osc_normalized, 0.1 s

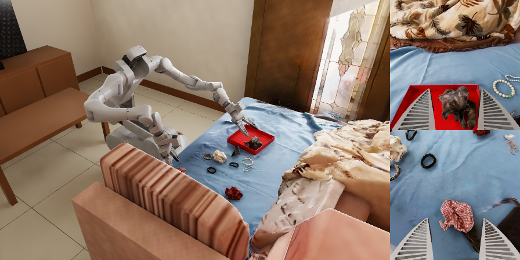R 501 -275 105, 31 14 -94, 39 -92 -1, 102. L 739 269 128, 82 -7 -57, -14 -99 -8, 96. Camera 1319 -1300 1257, -46 69 -56, 83 55 0

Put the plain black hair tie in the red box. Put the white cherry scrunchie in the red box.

[-0.002, -0.001, 0.000, 0.000, 0.000, 0.000, -0.72, -0.005, -0.001, 0.014, 0.000, 0.000, 0.000, -0.63]
